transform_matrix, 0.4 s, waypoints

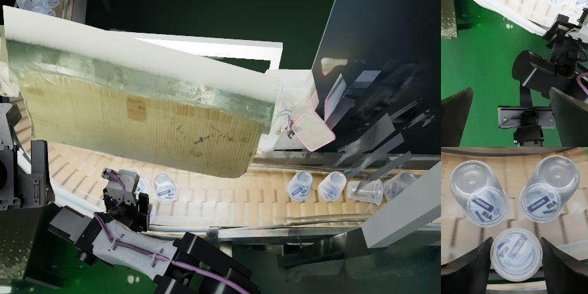R 349 136 56, 82 -28 -49, -31 -95 3, 51. L 274 273 311, 46 2 -89, 0 -100 -2, 87. Camera 45 -46 811, 52 -4 -86, -7 -100 0
right matrix: 0.480 -0.307 0.822 0.349 -0.123 -0.951 -0.283 0.136 0.869 0.035 -0.494 0.056; gripper: 0.051
left matrix: 0.888 0.002 0.460 0.274 -0.007 -1.000 0.018 0.273 0.460 -0.019 -0.888 0.311; gripper: 0.087

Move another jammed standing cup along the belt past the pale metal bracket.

right matrix: 0.460 -0.333 0.823 0.355 -0.139 -0.943 -0.304 0.130 0.877 0.025 -0.480 0.059; gripper: 0.037
left matrix: 0.888 0.002 0.461 0.274 -0.007 -1.000 0.018 0.273 0.461 -0.019 -0.887 0.312
